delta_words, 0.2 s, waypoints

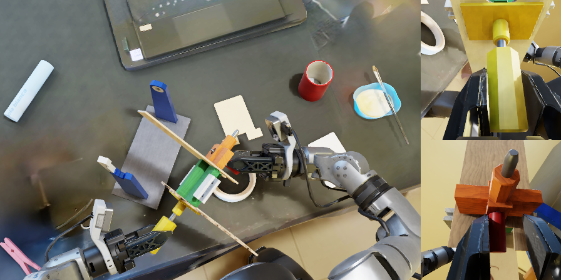R 34 798 214, -97 -24 -4, -23 85 48, 29. L -77 805 93, 90 13 41, 30 -88 -38, 26. Camera 979, 0 95 30, 100 0 0

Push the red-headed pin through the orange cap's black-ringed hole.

R right 2 down 1 tipaway 0 open 1 L left 3 down 2 away 2 ccw 1 tipleft 1 close 26
